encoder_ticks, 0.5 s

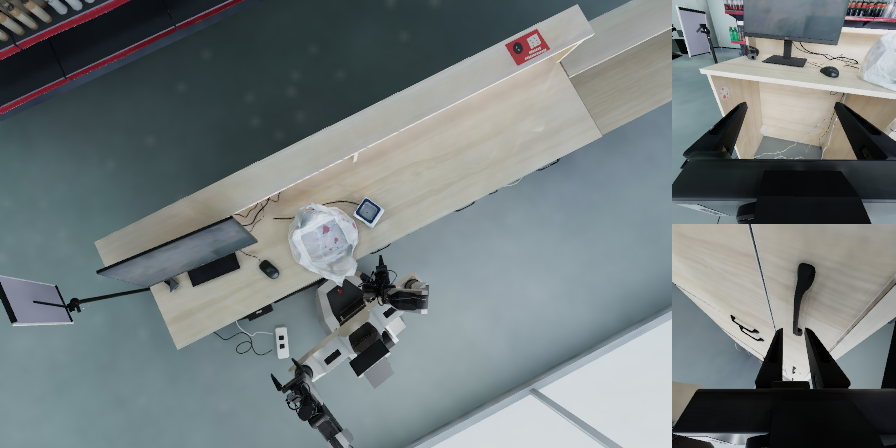R joints 51 107 -20 0 -57 -17, 223 -292 -67, 68 -50 -53, 53 -15 84, 24. L joints 0 0 -1 0 0 -2, 119 339 61, 100 0 6, -1 -100 6, 106. Camera 374 -134 1548, 7 -6 -100, -61 -79 0
2626,3266,1826,2046,1398,1860,24,2049,2052,2039,2054,2048,2026,106

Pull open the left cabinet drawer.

2613,3295,1830,1991,1375,1805,24,2049,2052,2039,2054,2048,2026,106
